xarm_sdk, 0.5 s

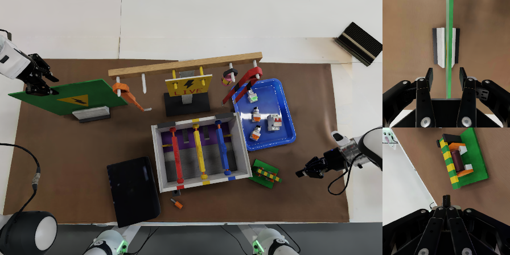R 370 -440 144, -45 58 -68, 43 -53 -73, 0. L 692 496 258, -10 -6 -99, -98 -17 11, 48. Camera 454 18 866, 15 -2 -99, 0 -100 2
right.set_servo_cartesian([370.0, -440.2, 143.7, -133.0, -0.8, 38.7])
right.set_gripper_position(0)
left.set_servo_cartesian([691.9, 495.6, 257.6, 173.8, -2.5, -80.0])
left.set_gripper_position(464)

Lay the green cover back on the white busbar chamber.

right.set_servo_cartesian([370.0, -440.2, 143.7, -133.1, -0.9, 38.7])
right.set_gripper_position(4)
left.set_servo_cartesian([687.8, 492.0, 249.0, 174.3, -2.4, -80.3])
left.set_gripper_position(422)
